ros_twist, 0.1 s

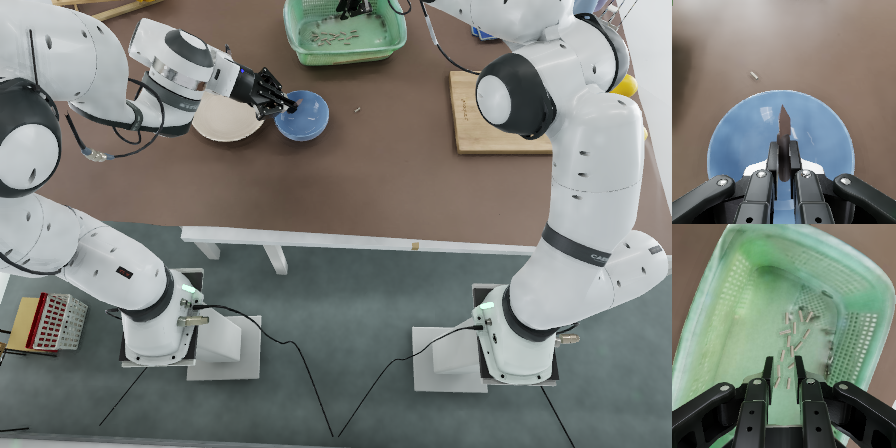R 678 17 122, 9 34 -94, 85 47 25, 21. L 416 127 88, 7 -76 -65, -100 -10 0, 11. Camera -199 -11 923, 37 2 -93, 5 -100 0

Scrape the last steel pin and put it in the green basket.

right_twist: {linear: {x: -0.141, y: -0.044, z: 0.004}, angular: {x: -0.04, y: 0.13, z: 0.16}}
right_gripper: {position: 0.020}
left_twist: {linear: {x: 0.000, y: 0.000, z: 0.000}, angular: {x: 0.00, y: 0.00, z: 0.00}}
left_gripper: {position: 0.000}
